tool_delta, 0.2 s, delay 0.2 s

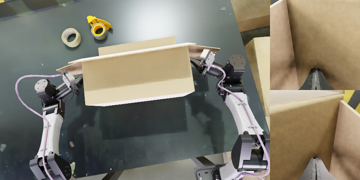R 143 812 273, -86 15 49, 50 -2 87, 0. L -325 823 219, 78 15 61, 62 -1 -79, 0. Camera 1042, -12 98 17, 99 12 0

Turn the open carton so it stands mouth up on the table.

R548451501515513487500 L561552477497513518500
